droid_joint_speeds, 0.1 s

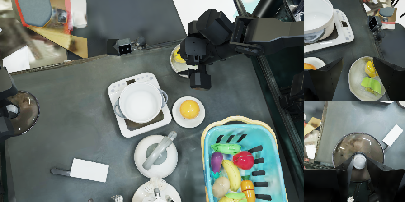R joints 36 69 69 -80 7 33, -139 -299 188, -4 22 -98, 97 22 1, 23. L joints -22 80 45 -16 -5 -20, -190 153 94, -27 -57 -78, -95 26 15, 59. Camera 119 -29 781, -30 9 -95, 27 96 1

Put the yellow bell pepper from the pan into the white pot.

[0.00, 0.00, 0.00, 0.00, 0.00, 0.00, 0.81, -0.04, -0.07, -0.12, 0.10, 0.06, -0.19, 0.32]
